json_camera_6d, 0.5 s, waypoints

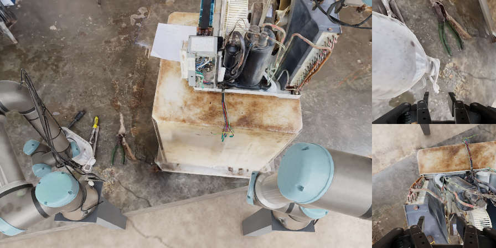R 395 -330 752, 4 15 99, -98 -16 7, 58. L -624 242 1541, 42 43 80, 82 20 -54, 36. Camera 998, 1 -45 -89
{"right": {"position": [0.395, -0.330, 0.752], "rotation": [-0.173, 0.974, -0.144, -0.984, -0.165, 0.068], "gripper": 0.058}, "left": {"position": [-0.624, 0.242, 1.541], "rotation": [0.392, -0.881, 0.264, 0.817, 0.202, -0.539], "gripper": 0.036}}

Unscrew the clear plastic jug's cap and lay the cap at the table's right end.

{"right": {"position": [0.395, -0.330, 0.752], "rotation": [-0.173, 0.974, -0.144, -0.984, -0.165, 0.068], "gripper": 0.058}, "left": {"position": [-0.599, 0.275, 1.594], "rotation": [0.378, -0.887, 0.267, 0.824, 0.190, -0.534], "gripper": 0.036}}
